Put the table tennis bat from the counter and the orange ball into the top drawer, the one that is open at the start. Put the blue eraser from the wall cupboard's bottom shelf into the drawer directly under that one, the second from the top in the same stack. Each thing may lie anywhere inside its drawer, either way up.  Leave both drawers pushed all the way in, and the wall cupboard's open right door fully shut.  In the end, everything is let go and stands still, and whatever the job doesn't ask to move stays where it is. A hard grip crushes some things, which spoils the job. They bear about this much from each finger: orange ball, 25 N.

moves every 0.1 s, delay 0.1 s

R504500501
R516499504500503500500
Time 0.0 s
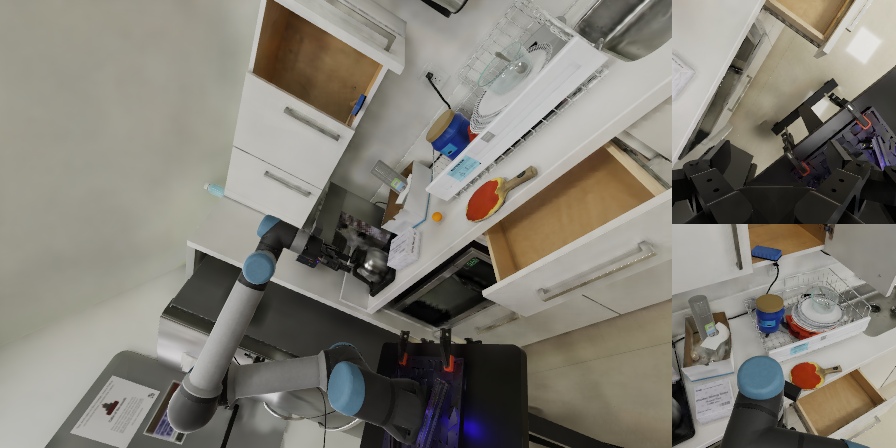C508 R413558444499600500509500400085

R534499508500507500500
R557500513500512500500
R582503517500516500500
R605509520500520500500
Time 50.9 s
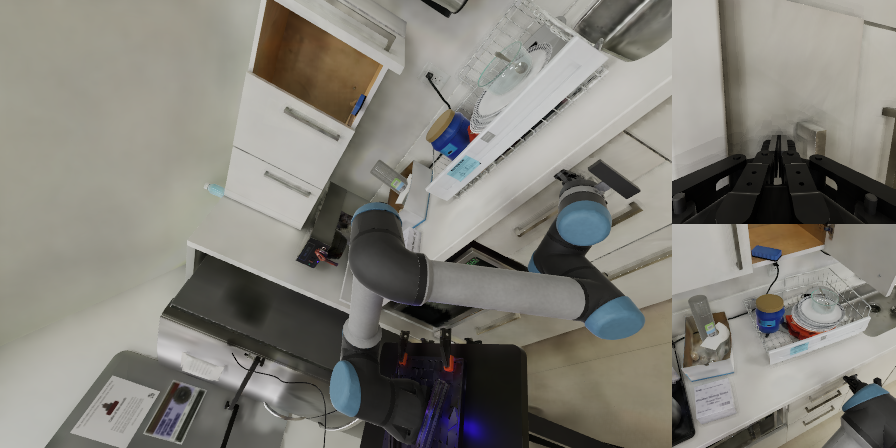C508 R545656426541547578478588458001

R502499503
R502499503
R502499503
R502499504
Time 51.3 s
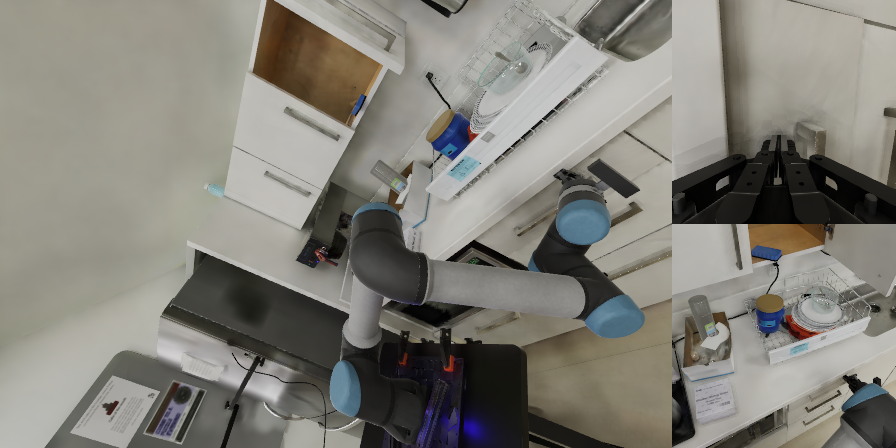C508 R545656426541547578478588458001

R502499504
R502499504
R500500500
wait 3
R498498494499500500499
R495497489498500501499
R493496484
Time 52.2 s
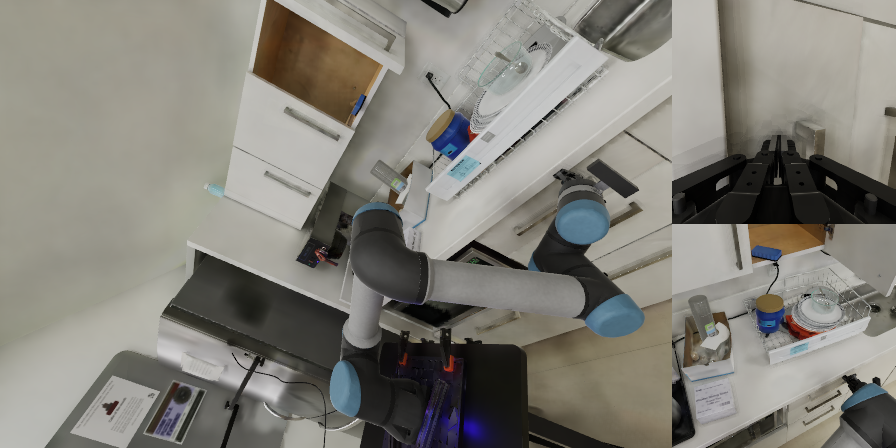C508 R545656427541547578478588458001

R491493479497500502499
R491492477497500502499
R493492480
R493497481497501501499
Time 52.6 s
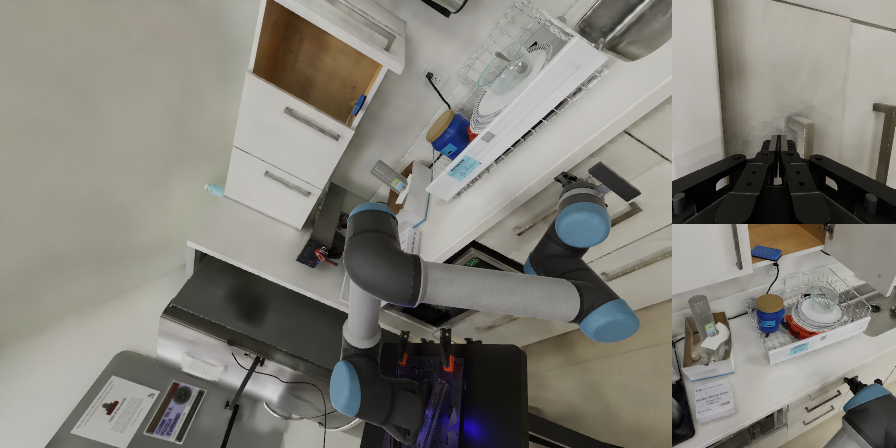C508 R542656423539550577477587456001

R492502482496501501499
R491506482495501502499
R490509482495501502499
R490510482495500502499
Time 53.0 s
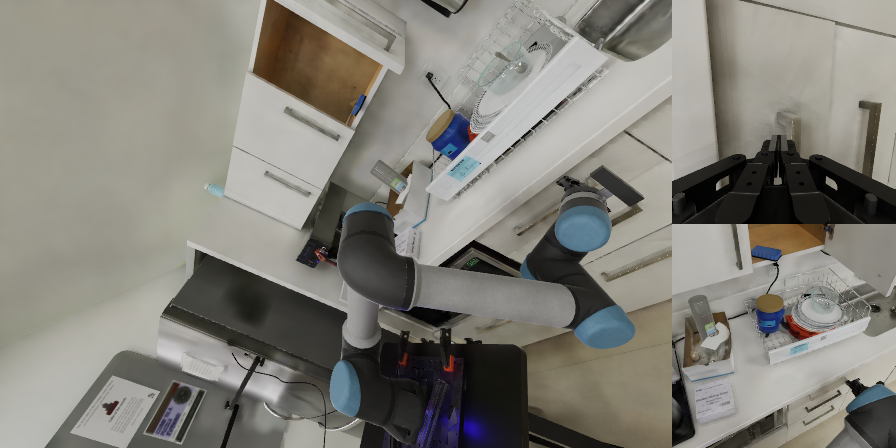C508 R540657420539552576476585454001

R492513486495500502499
R494515490496500502499
R495517493496500502499
R496520496496501502499
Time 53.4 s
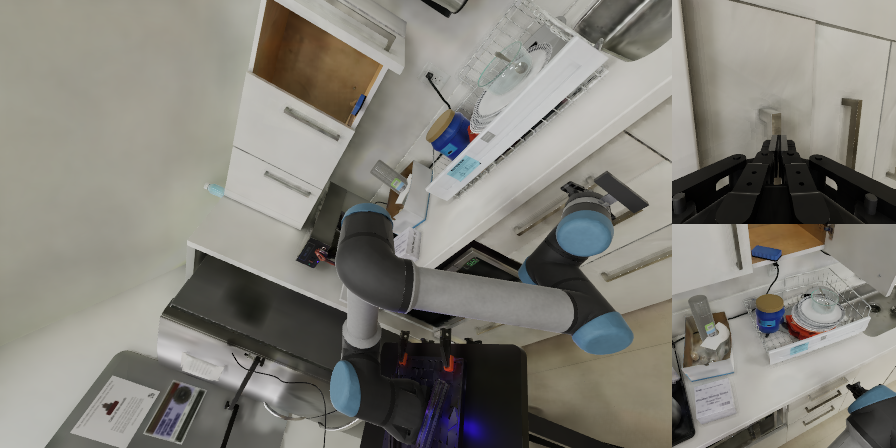C508 R538661417538556574474583450001

R496522497496501502499
R496523498496501502499
R497524499496500502528
R498524500496500502528
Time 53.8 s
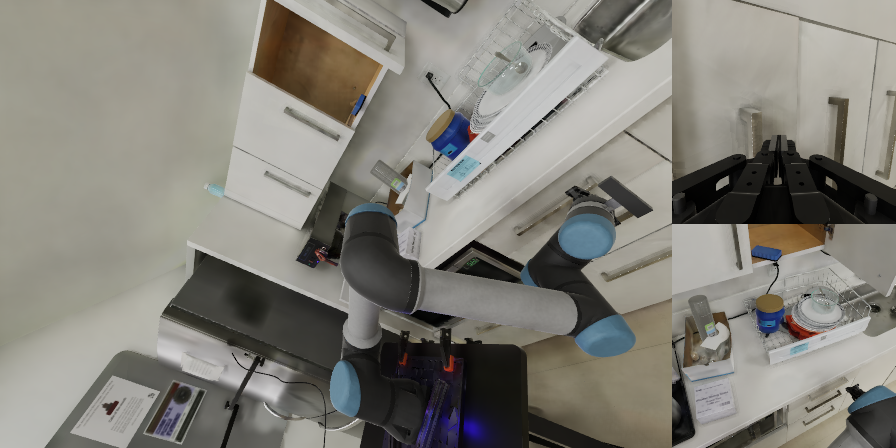C508 R537666416537559572472581448001

R498524500496500502528
R499524501496500501528
R499524501497500501516
R499524501497500501500
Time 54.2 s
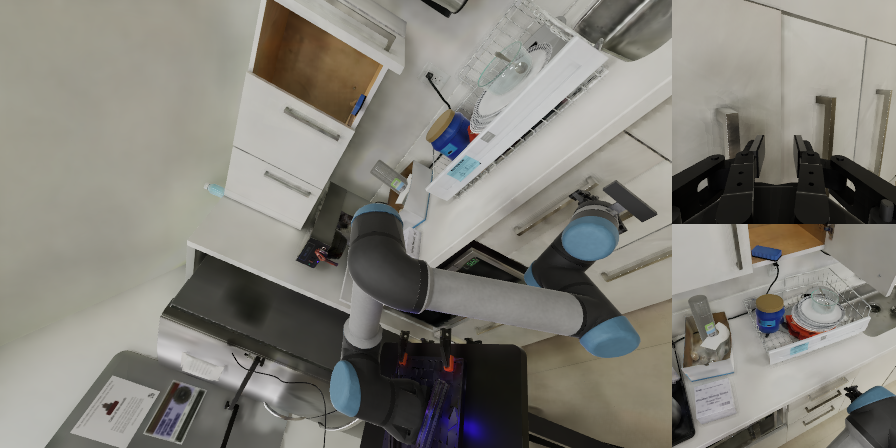C508 R536672417536562570471578445028

R499525501497500502500
R500525501497500502500
R500525501497500502500
R500524501497500502500
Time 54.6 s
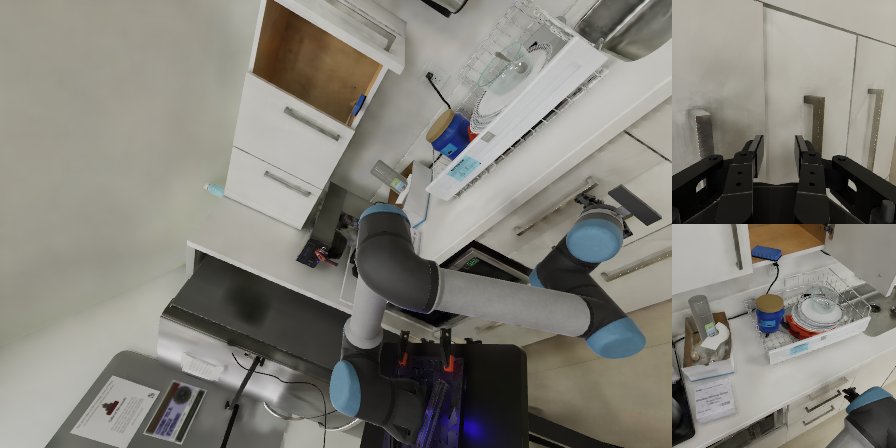C508 R536678417535564568470577443029

R500522501497500501500
R500521500497500501500
R500518500
R501517500497500501500
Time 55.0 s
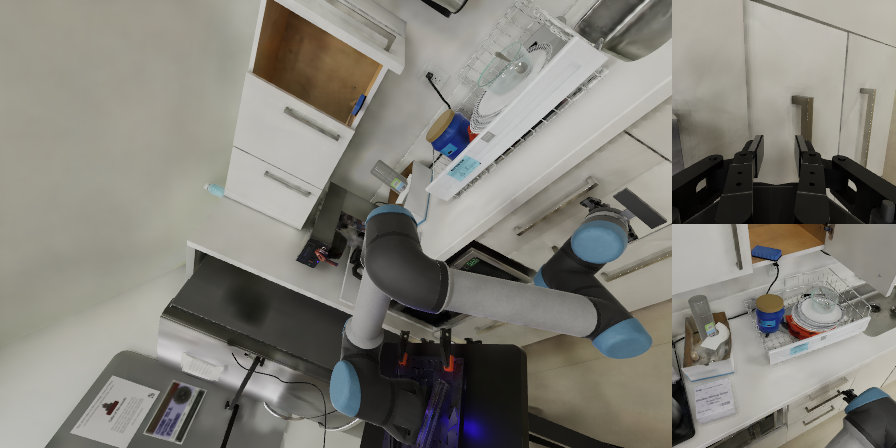C508 R536683417534566567469575441029

R501515500
R501514500
R501513500
R501512500498500501500
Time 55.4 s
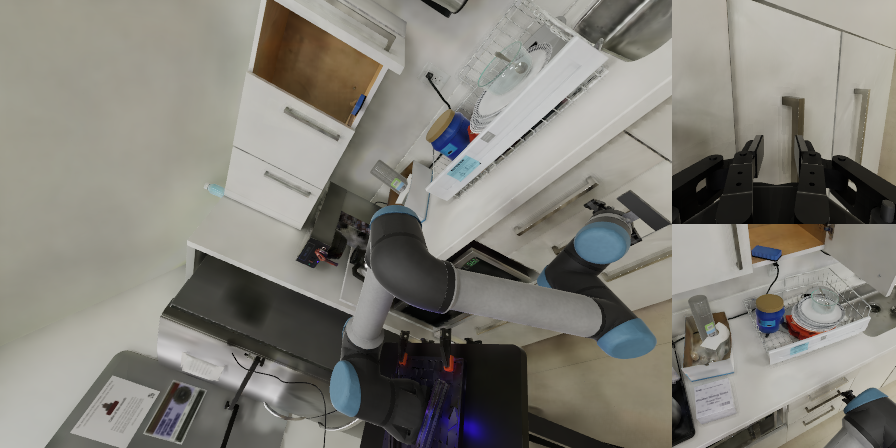C508 R536687418533568565469573440029

R501510500
R501509500
R501508500
R501508500
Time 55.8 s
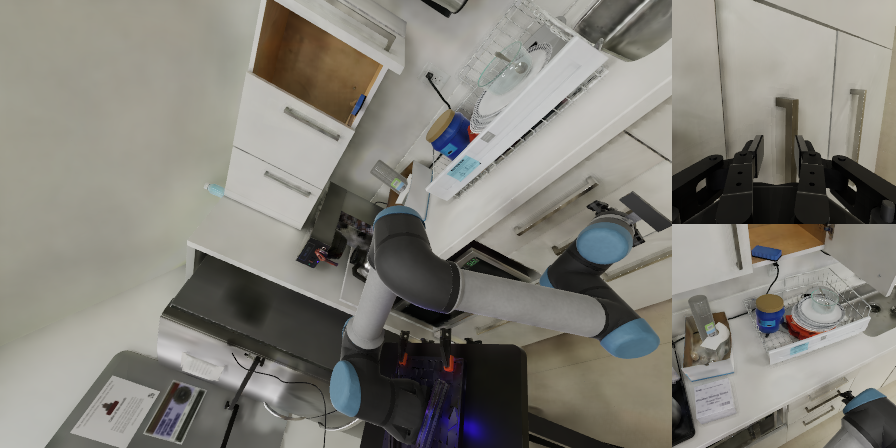C508 R536690418533569565468572439029

R501507500
R501506500499501501500
R501505500
R501505500
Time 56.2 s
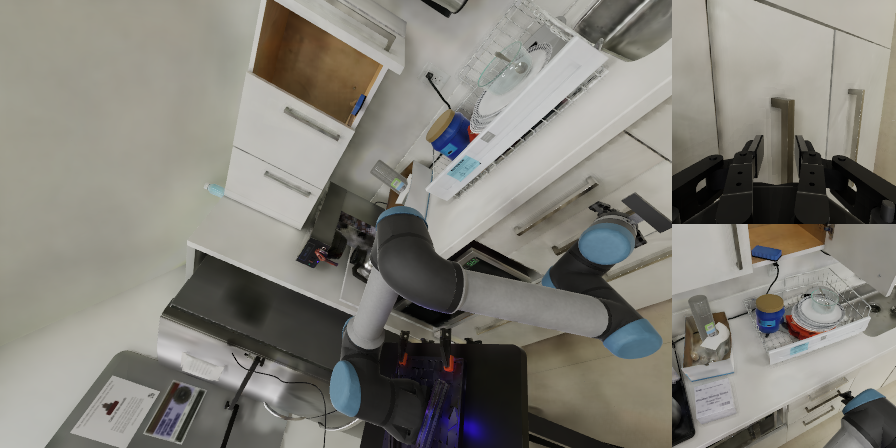C508 R536692418533569564468572439029

R501504499
R500504499
R500504499
R501504499
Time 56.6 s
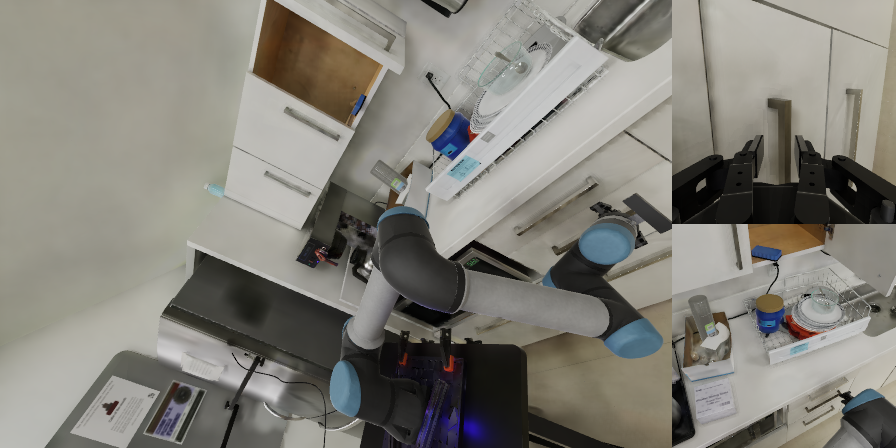C508 R536693418533570564467572438029

R501504499499500500500
R501504500
R501503500
R501503500
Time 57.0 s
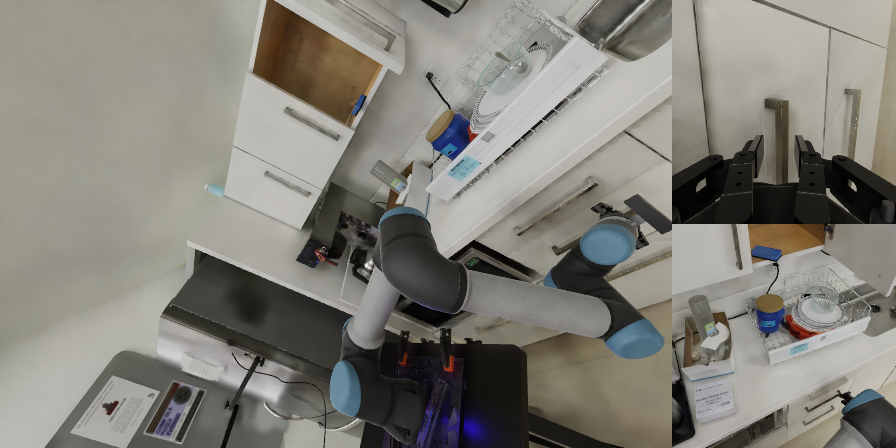C508 R536694418532570563467571438029

R501503500
R501503499
R501502499
hold
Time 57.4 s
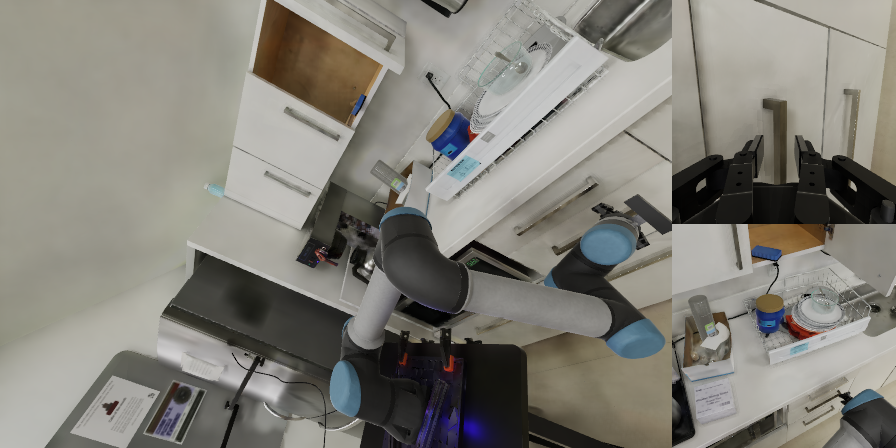C508 R536695418532570563467571438029

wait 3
R501503504
R502507508
R502511513
R502510512
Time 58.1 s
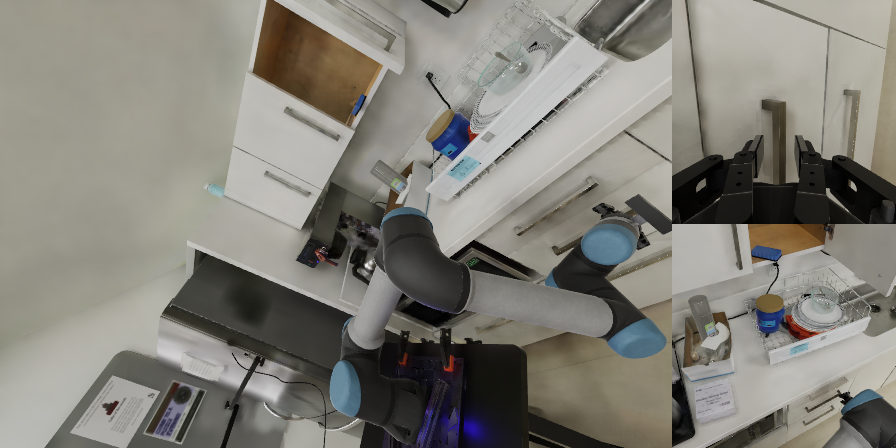C508 R536696419533570563467571438029

R502512514
R503513515499500500500
R503514516
R503512513
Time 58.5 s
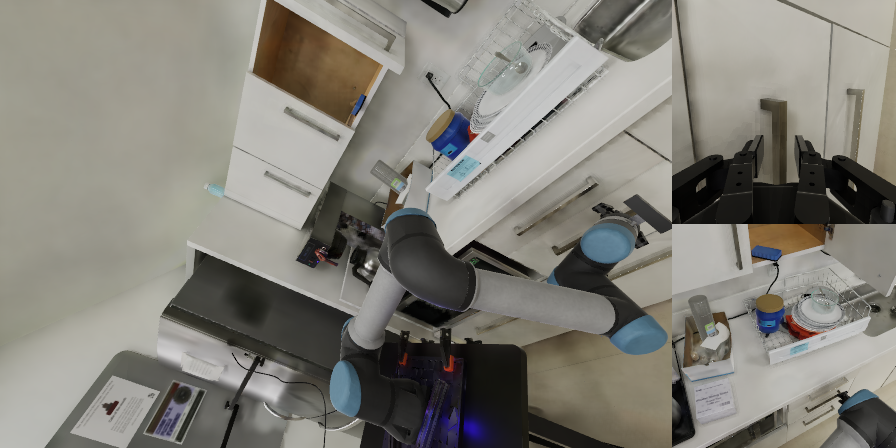C508 R537699422533571563467571437029

R504513513
R505513514
R506515515
R505512512
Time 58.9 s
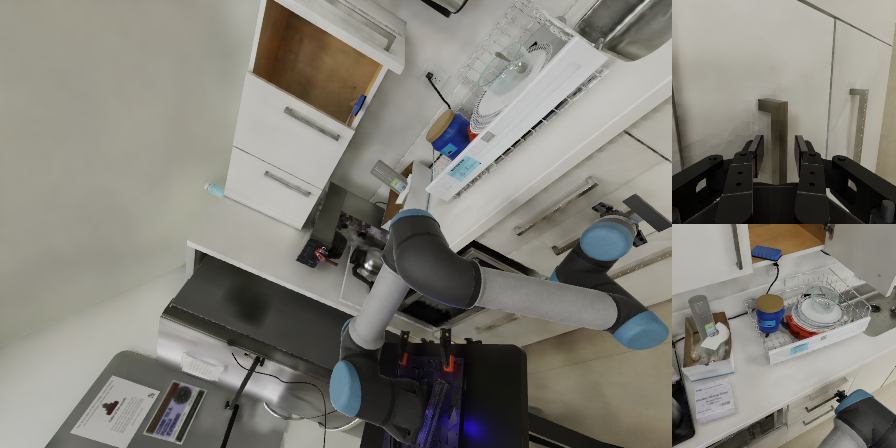C508 R538702425533571562467570437029

R503509509
R501505505
R500503503500499501491
R500501502500499501491
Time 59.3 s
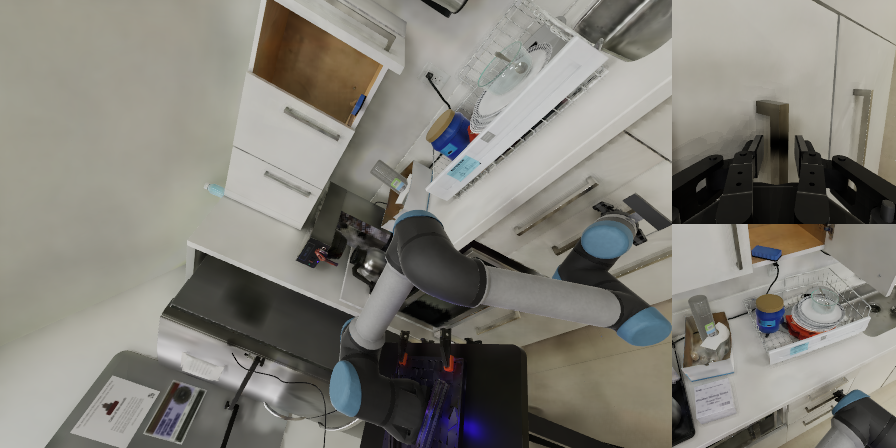C508 R539704427533571562467570437029

R500501501500500501491
hold
hold
hold
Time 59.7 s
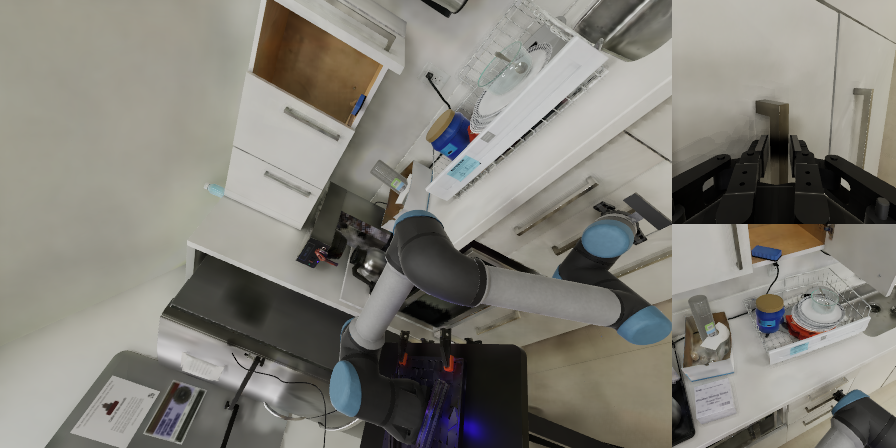C508 R539705428532571562467570437020

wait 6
R497500495
R494500489
R492500484
R491499480
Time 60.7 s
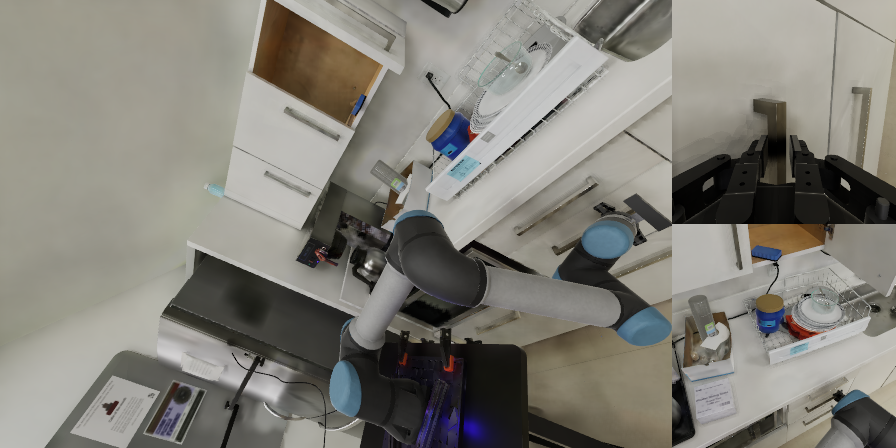C508 R538705427532571562467570437020

R492498482
R491498481
R491498480
R491498478
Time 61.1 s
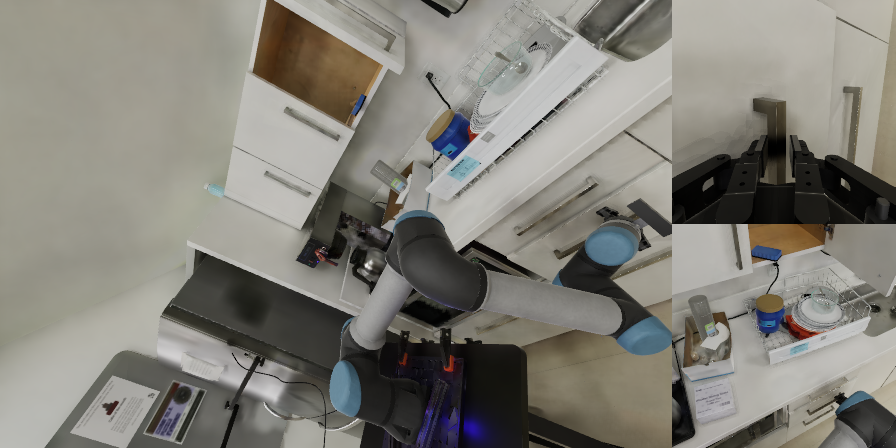C508 R536705423532571562467570437020

R490498476
R492498480
R492498479
R492498479
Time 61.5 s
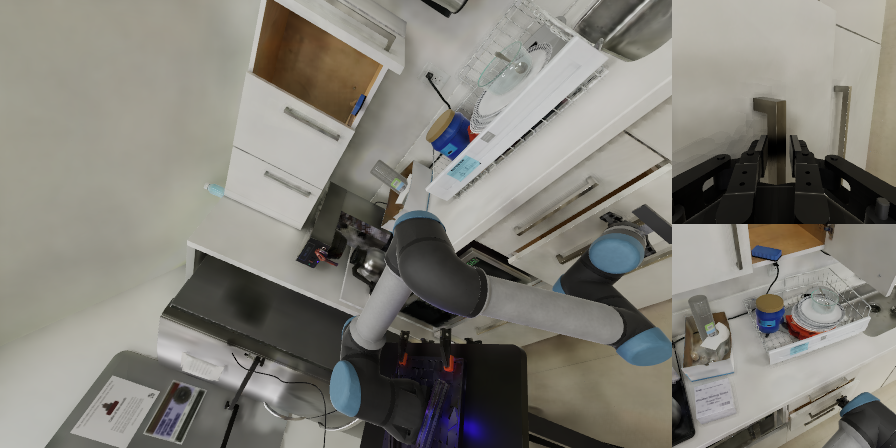C508 R534705419532571563467570437020

R491498477
R490498476
R492498479
R492498479
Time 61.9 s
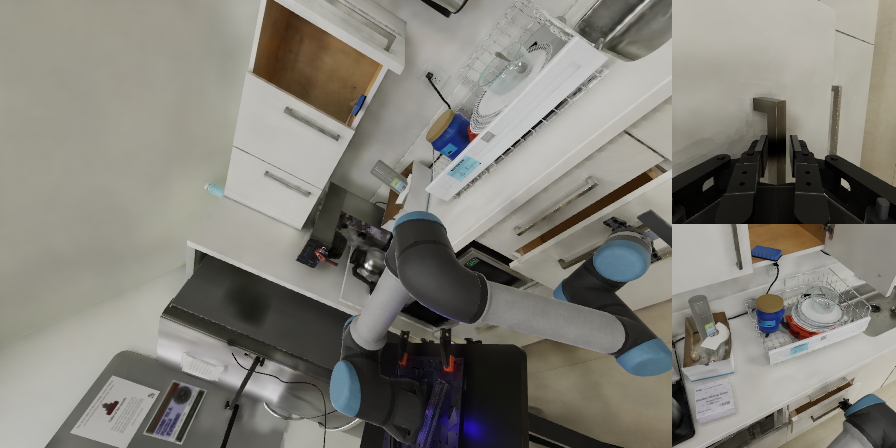C508 R531705414532571563467570437020

R492498479
R491498477
R490498476
R492498479
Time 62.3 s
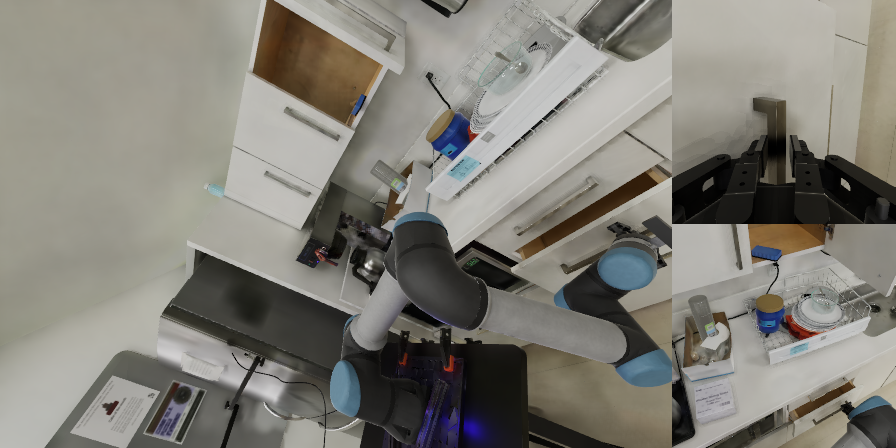C508 R529705410532571563467570437020

R492498479
R492498478
R491498477
R490498476
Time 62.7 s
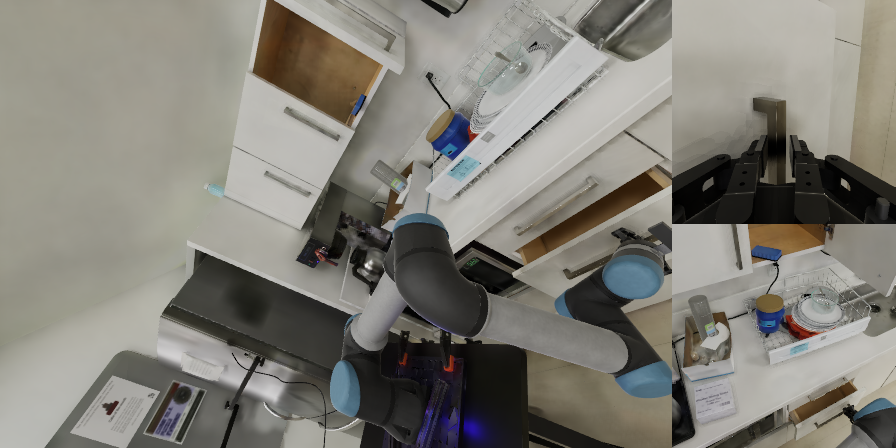C508 R527705405532571563467570437020

R492498479
R492498479
R492498478
R491498477
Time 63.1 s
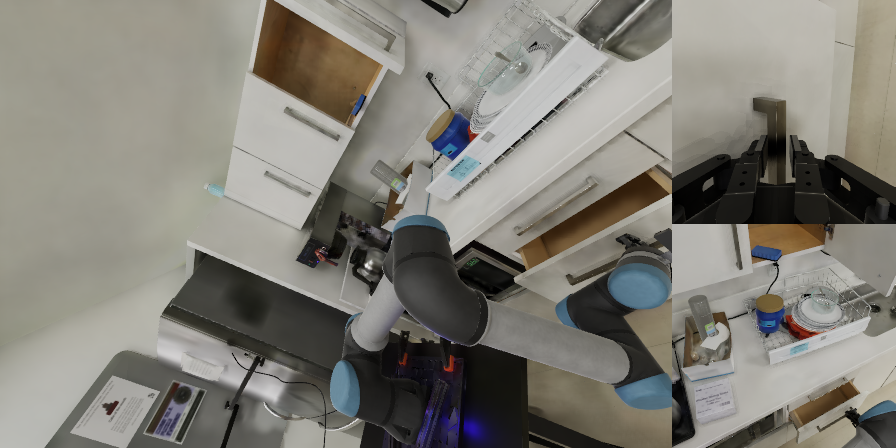C508 R524705401532571563467570437020

R490498475
R492498479
R492498478
R492498478
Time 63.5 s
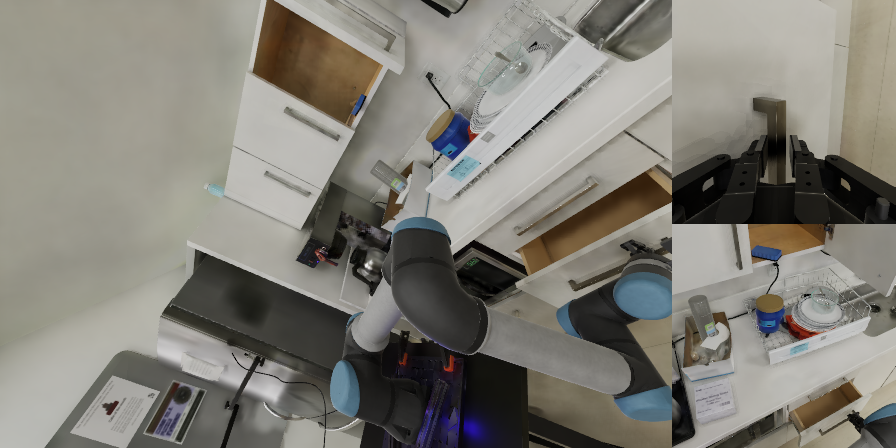C508 R522705396532571563467570437020

R491498477
R490498475
R492498479
R492498478
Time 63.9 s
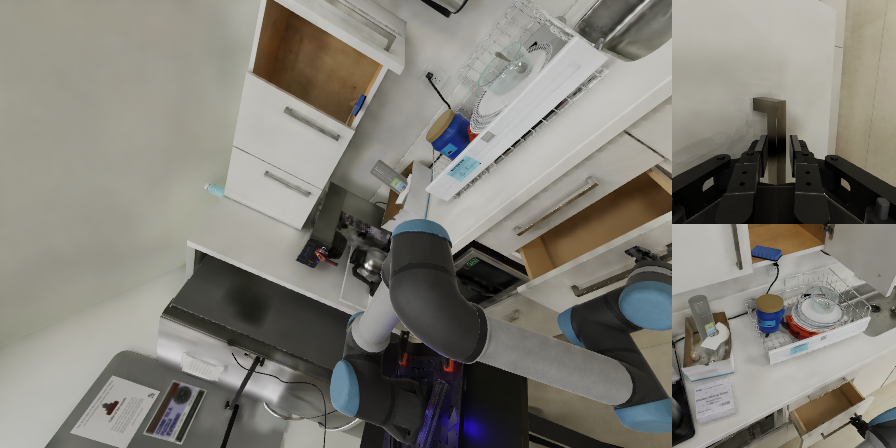C508 R520705392532571563467570437020

R491498478
R491498476
R490498475
R492498479
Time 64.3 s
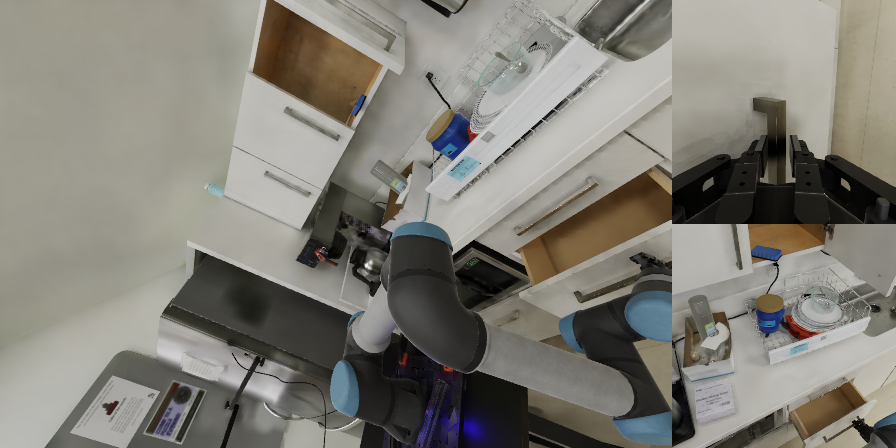C508 R518705388532571563467570437020

R492498479
R493498480
R493498480
R493498480
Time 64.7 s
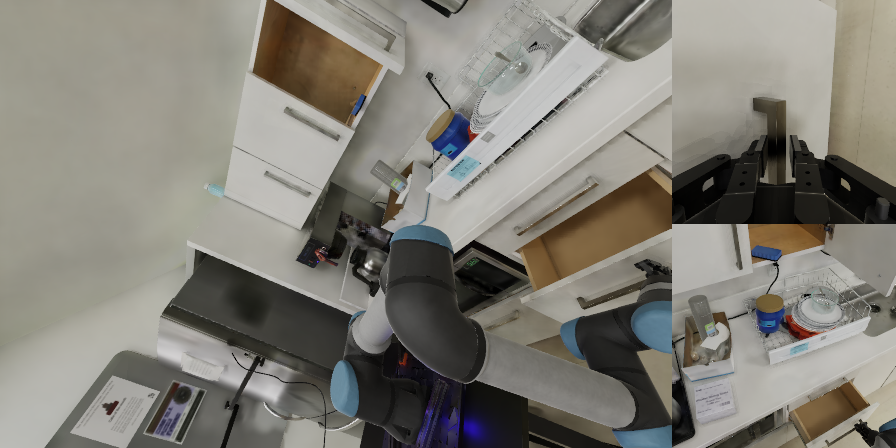C508 R515705384532571563467570437020

R493497481
R494497482
R495498484
R496498486
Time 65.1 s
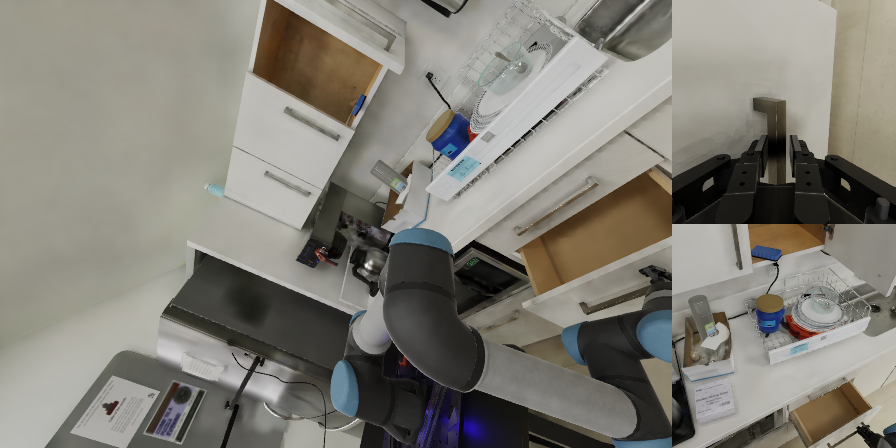C508 R514705380532571563467570437020

R496498487
R497498487
R497497488
R497497488
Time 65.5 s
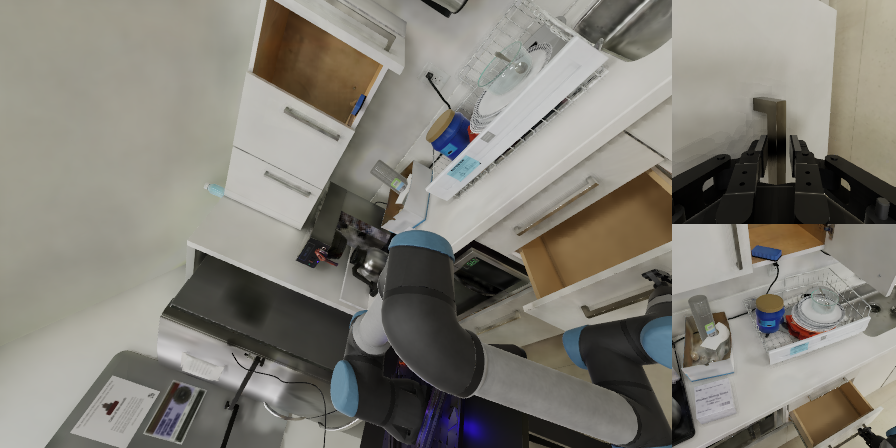C508 R512705378532571563467570437020

R497497489
R498498489
R498498490
R498498491
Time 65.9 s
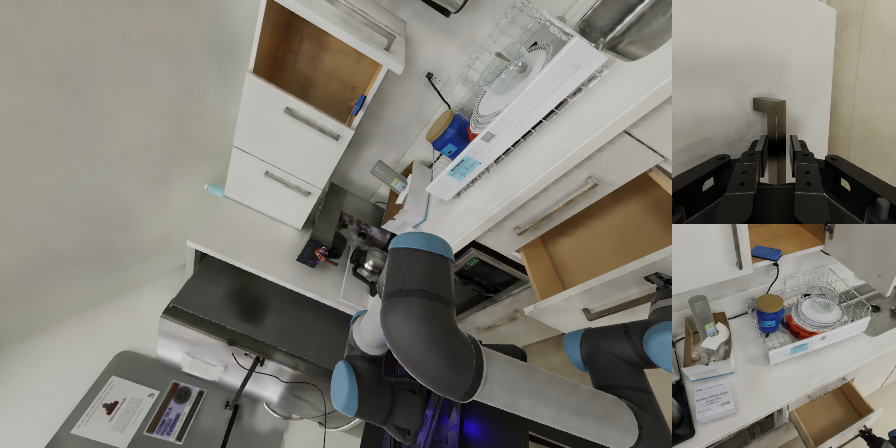C508 R512705376532571563467570437020

R499497491
R499497492
R499497492
R499497492
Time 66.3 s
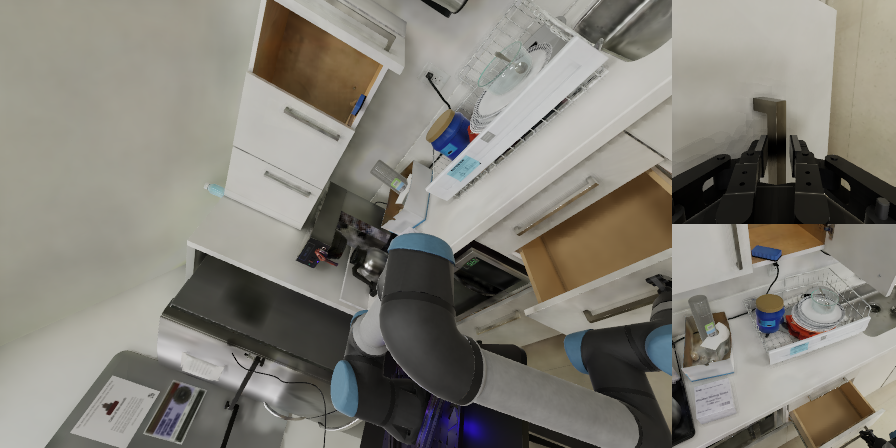C508 R511705375532571563467570437020

R499497492
R499497492
R499498492
R499497492
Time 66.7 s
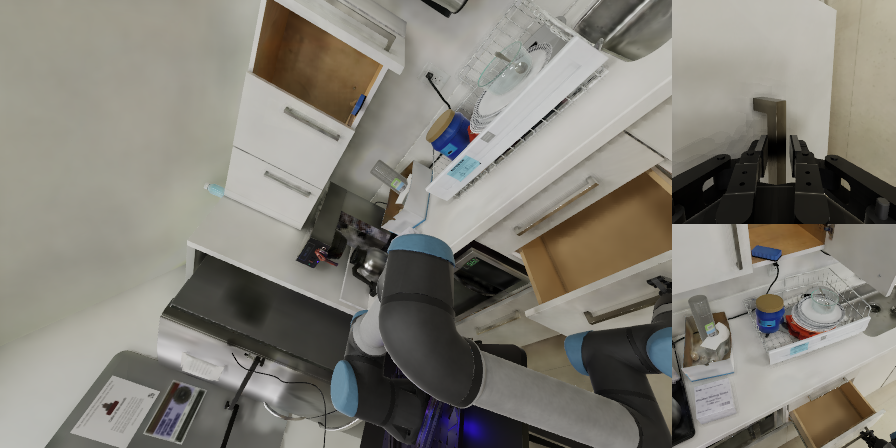C508 R510705374532571563467570437020

R499497492
R499497492
R500497493
R500497494
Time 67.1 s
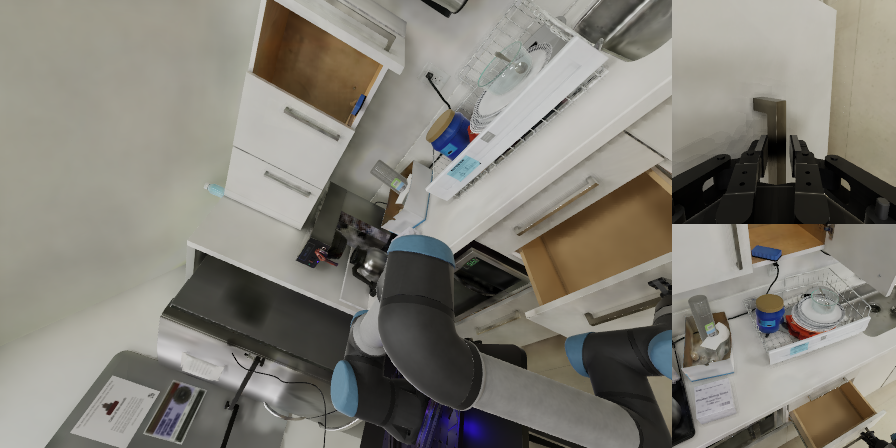C508 R510705373532571563467570437020

R501497495
R501498496
R501498496
R501498496
R501498497
R501498498
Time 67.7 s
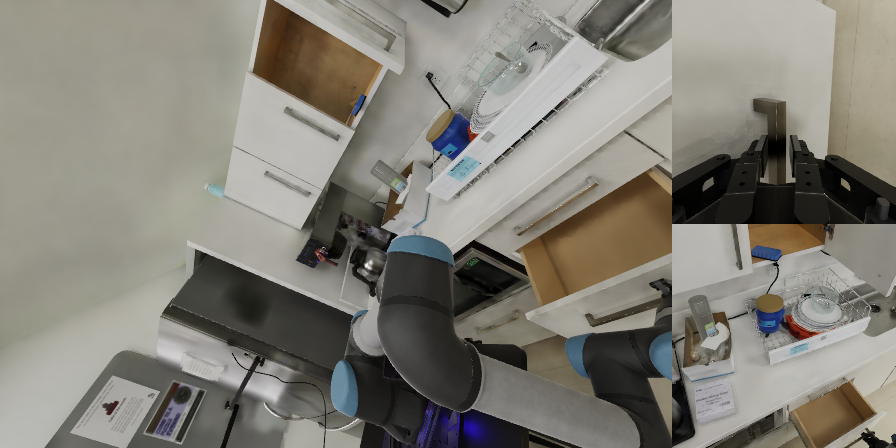C508 R510705372532571563467570437020

hold
hold
hold
hold
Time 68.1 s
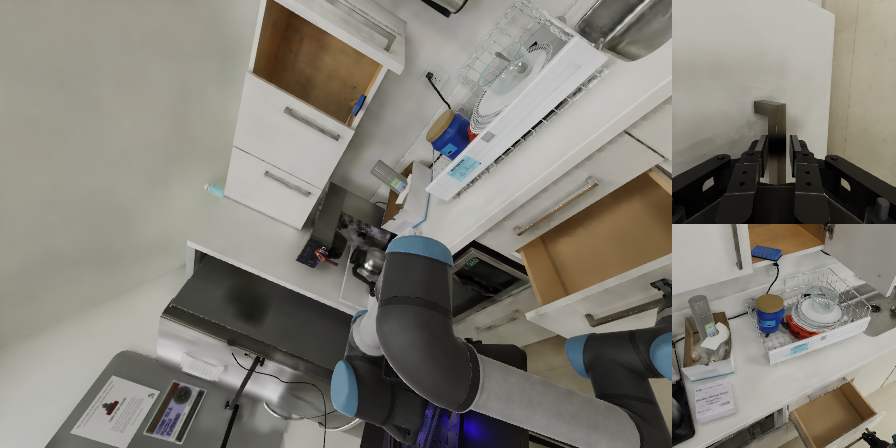C508 R510704371532571562467570437020

hold
R500501501500499500510
R500501501500499500510
R500501501500499500510
R500500501500500500510
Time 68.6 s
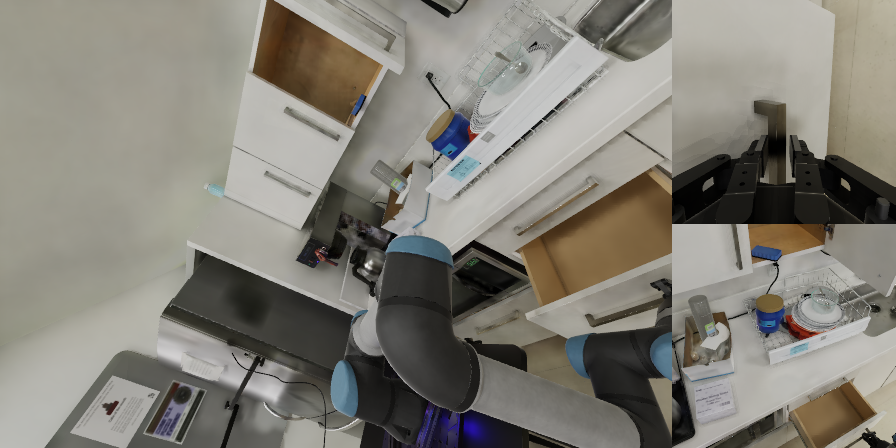C508 R510704372532571562467570437024

hold
hold
hold
hold
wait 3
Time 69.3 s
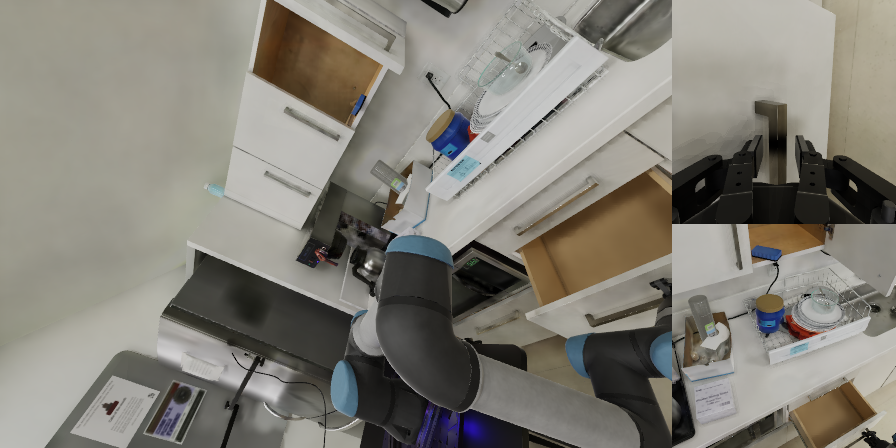C508 R510704372532571562467570437030

hold
R492482487
R485464473
R481442477500496496500
R479426484500492492500
R483417502500488488540
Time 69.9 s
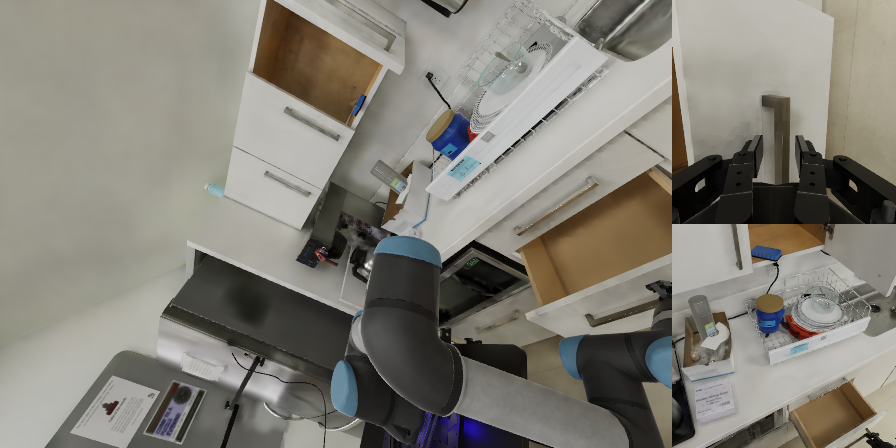C508 R507697368532571563468570437030

R488412518499486486540
R493432519500488488540
R499434529499489488540
R503435537500488488534
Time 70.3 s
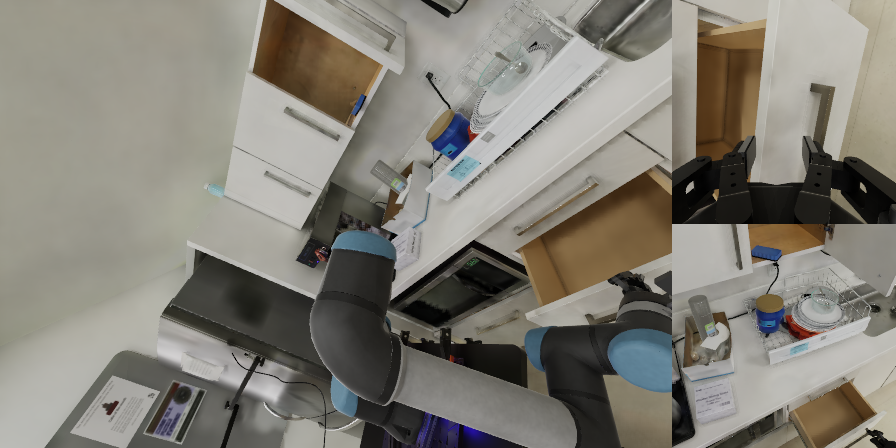C508 R504678370532568566482573434049

R508431547499487487519
R510427554499486486506
R509443543499489489506
R509442546500489489500
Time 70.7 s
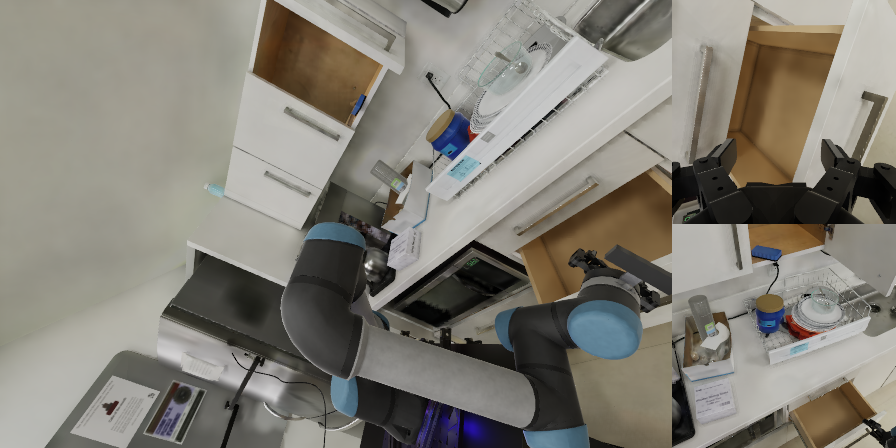C508 R506662381532565569496573432075

R510440548500488489500
R511434553500487487500
R512428557499485486500
R510444545499488489500
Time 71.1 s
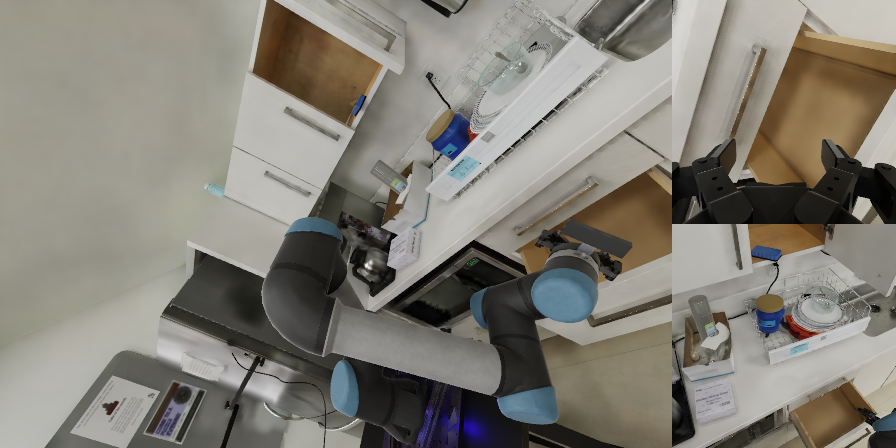C508 R508648392531563571510573432076

R510442546499488489500
R510440548500488488500
R512434553500487487500
R513428557500485486500
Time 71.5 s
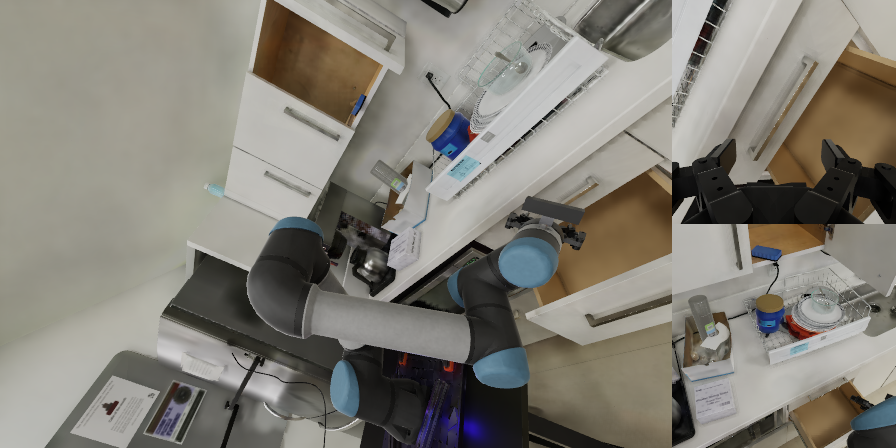C508 R511634404530560574524571433076

R510443545500488489500
R510441546499488488500
R511439548499488488500
R512433552499487487500
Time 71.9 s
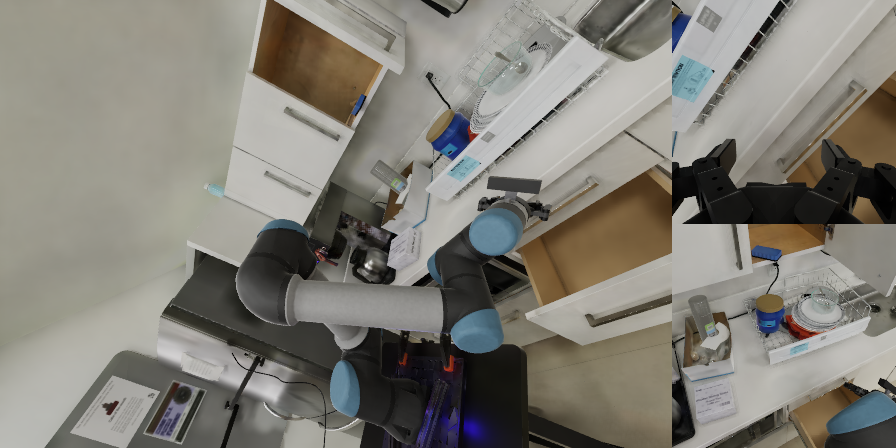C508 R513619416527557577538567437076

R513427557499486486500
R510442545500489489500
R509440546500488488500
R509438548500487488500
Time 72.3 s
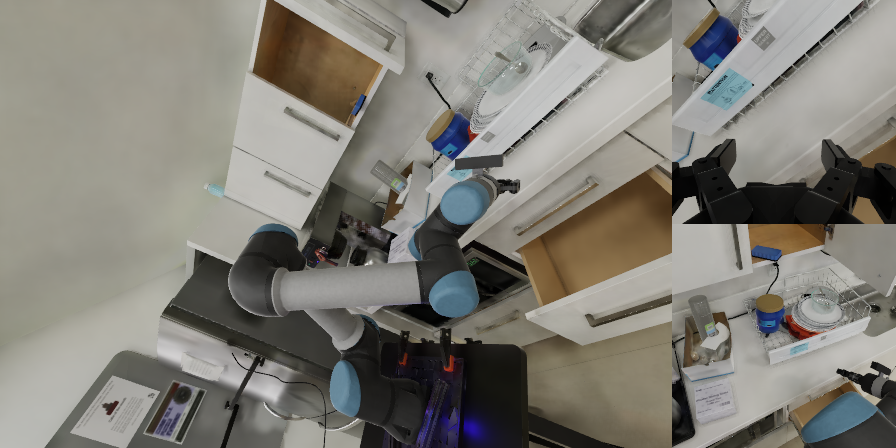C508 R516604428525555580551562441076

R510432552499486486500
R511427557499485485500
R509442544499489488500
R508440546500488488500
